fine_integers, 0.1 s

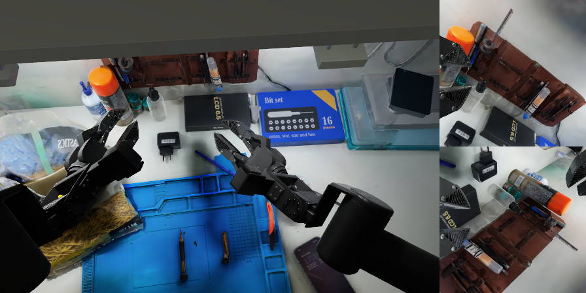R 512 40 139, 80 52 -30, 59 -55 59, 29. L 505 239 212, 86 -27 -43, -51 -56 -65, 29. Camera 158 78 833, 41 -3 -91, -7 -100 0
51169,3952,13889,20214,14592,18232,2873,50544,23927,21208,-20800,13015,-14967,2928

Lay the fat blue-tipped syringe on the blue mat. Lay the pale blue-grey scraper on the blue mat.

55818,4214,16342,23177,10428,18588,2915,54215,25010,22778,-22831,8997,-16541,2526
